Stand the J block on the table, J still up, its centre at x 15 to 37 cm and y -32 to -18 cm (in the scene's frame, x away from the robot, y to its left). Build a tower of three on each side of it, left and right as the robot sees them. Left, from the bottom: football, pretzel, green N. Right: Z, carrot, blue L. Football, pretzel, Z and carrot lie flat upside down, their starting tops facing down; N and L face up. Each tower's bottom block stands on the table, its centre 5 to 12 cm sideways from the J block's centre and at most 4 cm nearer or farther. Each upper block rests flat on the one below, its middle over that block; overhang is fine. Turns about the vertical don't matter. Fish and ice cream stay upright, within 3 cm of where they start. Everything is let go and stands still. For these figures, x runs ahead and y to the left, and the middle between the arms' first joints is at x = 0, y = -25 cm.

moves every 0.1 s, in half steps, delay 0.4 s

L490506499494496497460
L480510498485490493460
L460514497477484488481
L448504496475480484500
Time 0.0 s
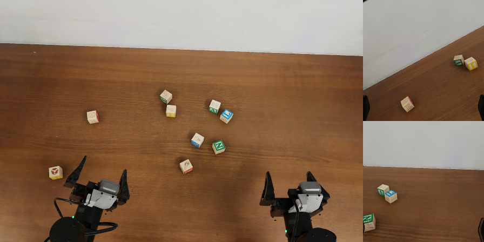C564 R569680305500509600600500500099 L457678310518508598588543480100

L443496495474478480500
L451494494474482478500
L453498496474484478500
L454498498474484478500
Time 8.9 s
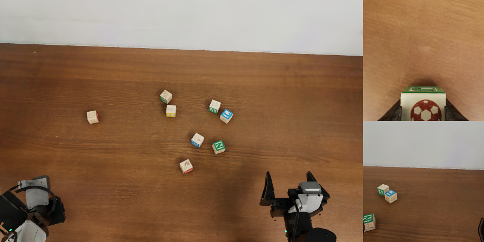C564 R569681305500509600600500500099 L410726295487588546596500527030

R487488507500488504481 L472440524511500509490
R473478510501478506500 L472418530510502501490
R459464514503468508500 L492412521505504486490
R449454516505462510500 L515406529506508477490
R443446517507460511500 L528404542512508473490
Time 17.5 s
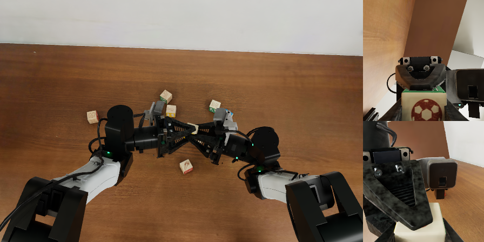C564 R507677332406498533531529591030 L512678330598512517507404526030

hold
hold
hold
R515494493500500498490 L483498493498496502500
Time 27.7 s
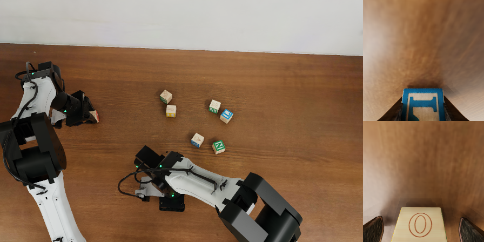C564 R498726301501600499504501600066 L433726363543590507480502598030

R491470511503500506500 L497466510508502501490
R478438522507502513500 L494430523518504502490
R478412520504508518500 L496406520526512504490
R476388524502514524500 L499388514533518505490
R482380524497520530500 L510390505539528505490
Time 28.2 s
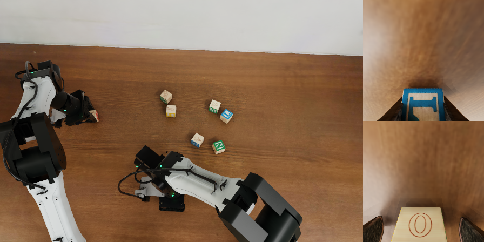C564 R498726301501600498504501600066 L433725363543590507480502598030

R480380524493526537500 L522404494538536503490
R486394521489528539493 L538434479536540501490
R488406519485528539493 L550456474536544501490
R491418517485528539500 L558468469534544501490
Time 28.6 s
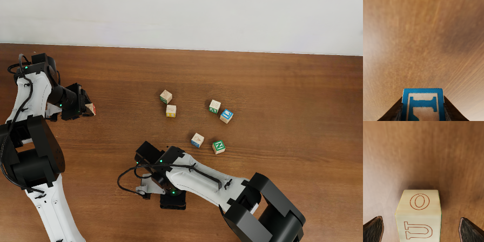C564 R500718302500600495509505600066 L432712366541590516485489598030

R489424517485528539500 L558472469536544503490
R491426515485526539500 L556472469536544503490
R493428513483526538500 L555474467536544503490
R495428510483526538500 L556476469536544501490
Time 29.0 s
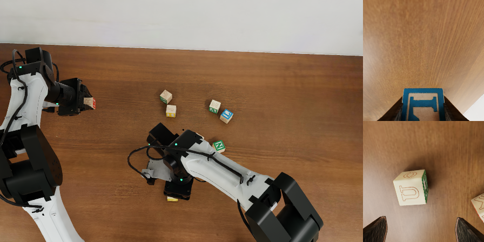C564 R502711304490599489521513597060 L436704364543587524500474596030

R495428510483528538500 L555476467536544501490
R495428510485528537500 L555476465538544501490
R497428508483528538500 L555476465538544503490
R501432506483526536500 L555476465538544503490
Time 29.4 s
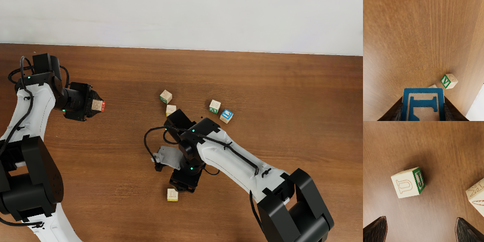C564 R505708307475595480534528590060 L445700361546583531521455587030

R502434504481526536500 L557476467538544503490
R502436502481526536500 L555478465538544503490
R502434502481528536500 L555480463538544503490
R502432502483528536500 L555480463538544503490
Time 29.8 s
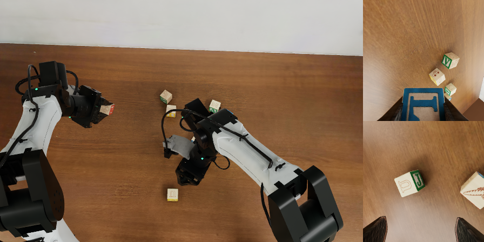C564 R507704311460589477543540581060 L453697357552577537538441571030

R502432504483528536500 L555480463538544503490
R503432506483528536500 L557478463538544503490
R503432506483528536500 L555478463540544503490
R503430508483528536500 L555478463540544501490
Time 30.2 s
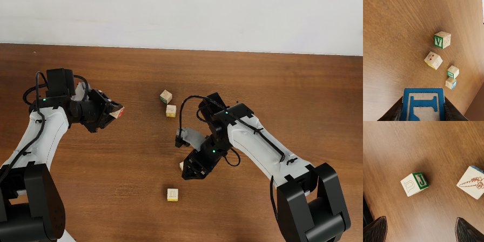C564 R510701312447581474549554568060 L460694354557571540551431551030

R503430508483528536500 L555480461540544501490
R503428510485528535500 L555482461538544503490
R503430508485528535500 L555482461540544503490
R503428510485528535500 L553480461540544503490
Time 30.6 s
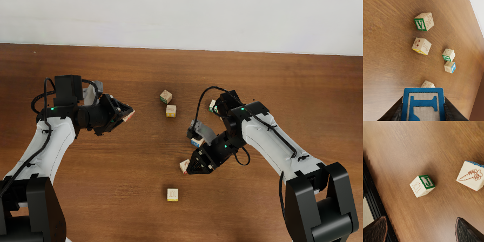C564 R513698314435572475552566553060 L468691351564565541560424527030

R503428512487528535500 L553480459540544503490
R505428514487528535500 L553480461542544502490
R505428514487528535500 L553480461542544500490
R505426514485528535500 L551482460542544500490
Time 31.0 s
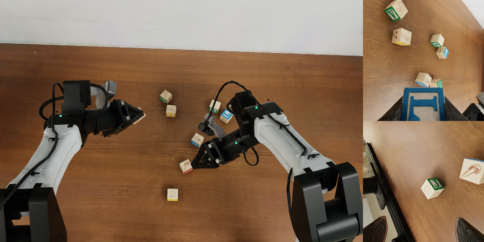C564 R515695315425562477552576538060 L475689348570560539564423504030

R507426511485528535500 L551482458542544500490
R509426511485528535500 L551480458542544500490
R509426511483528534500 L551480460542544500490
R511426509481528534500 L551480460542542500490
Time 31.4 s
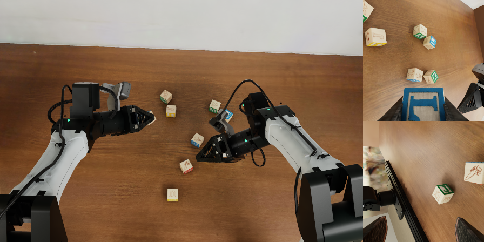C564 R518692318415550485547586521060 L484685344577553535563426474030

R511426509481528534500 L549480460544542500490
R513426507479528534500 L549480460544542500490
R512428503475528534500 L547480460544542500490
R514430499469526535500 L547478462544544500490
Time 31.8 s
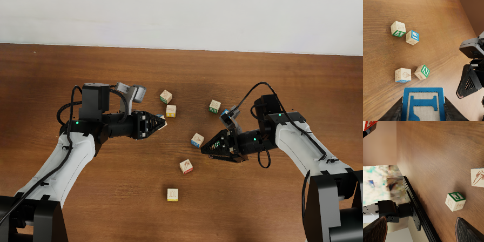C564 R520689321409540494540591508060 L491683340582549529557433453030

R516434495463524533500 L547474464546544500490
R511440493459524534500 L546472470548544500490
R509444491457522532500 L542470478550542498490
R499456488450520530500 L537478483546540496490
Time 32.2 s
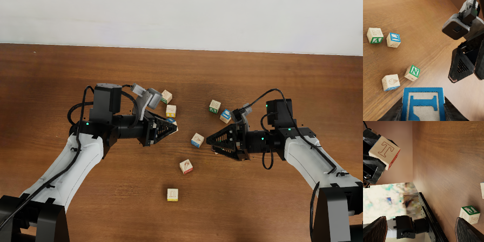C564 R523684326404527510527596499060 L500681335586546520545445430030

R491466491452516526500 L531488487540536497490
R481474492461510517500 L525496492528526498490
R478482496471506511500 L520498494520518496490
R476484498484502505500 L516498497512512497490
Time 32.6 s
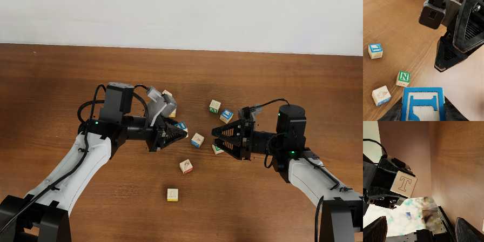C564 R524679328403514522511599489060 L507677332589544512531462413030

R478486500494502503500 L512500499508508495490
R478488500 L512500501508506495490
R476488502 L512500499506506496490
R480490502 L512504497504506498490
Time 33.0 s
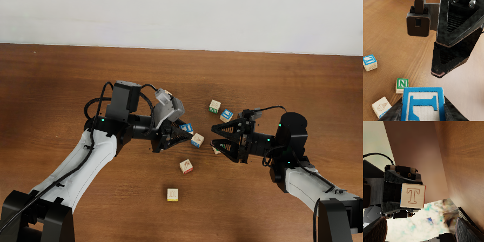C564 R522678328404511525504596474060 L509678331589544508524469408030

R486488501 L508506497
R490484499 L506504497
R492482499506498501500 L504502500
R492482499506498501500 L504502500
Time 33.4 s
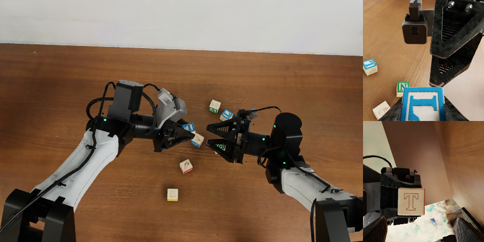C564 R519678329404511526503595470060 L511677331590543508522472407030

R492484497506498501500 L504502500
R492482497506498501500 L504502498
R494486497 L504502498
R498486498 L502502496
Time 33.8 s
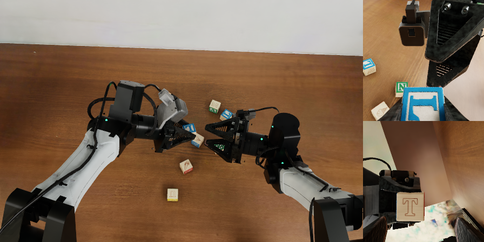C564 R519678329404511526503595470060 L511677331590543508522472407030

R500488500
R500488500
R500488500
R500488500
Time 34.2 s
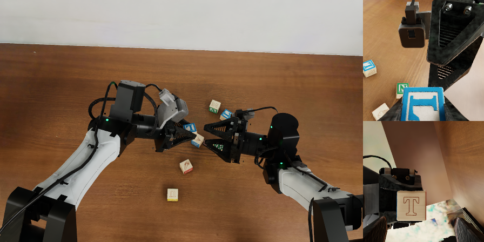C564 R518678329404511525503595470060 L511678331590543507521473406030

R500490500
R500490500
R500494500
hold
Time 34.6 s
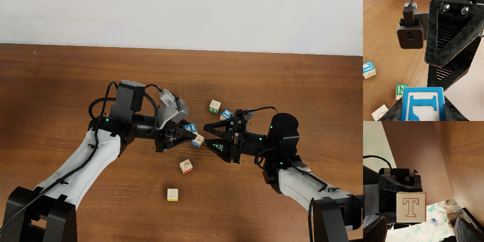C564 R518677329404511526503596471060 L512677331590542507520473406030

hold
hold
R478492500
R456486500
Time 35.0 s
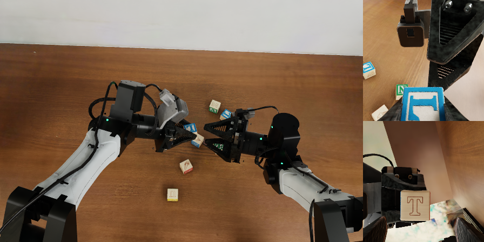C564 R518676328404510526503596472060 L512677331590542507520473406030

R446488507
R449492518
R466500523
R474512522496506498500
R488522519494506499500
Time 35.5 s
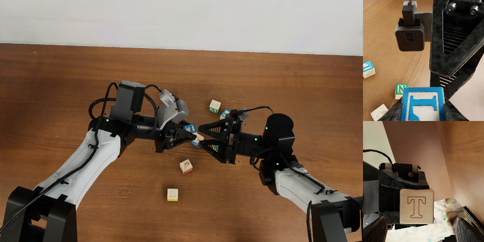C564 R513676327403510523503596472060 L512678331590542507520473406030

R493524517494504499500
R499522514494504499490
R499522512494502499490
R499520510494502499500
